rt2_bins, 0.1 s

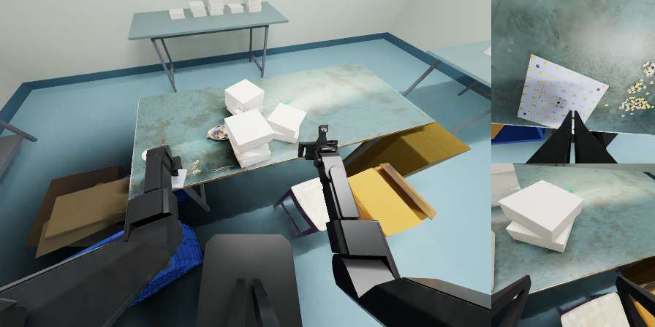R 612 -272 159, 85 -10 -52, -3 -99 13, 99. L 523 353 35, 1 1 -100, 35 -94 -1, 2. Base. Camera 217 23 672, 50 0 -87, 0 -100 0

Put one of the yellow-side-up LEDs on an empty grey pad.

0 128 128 128 128 128 128 3 127 127 127 128 128 128 254 128 128 128
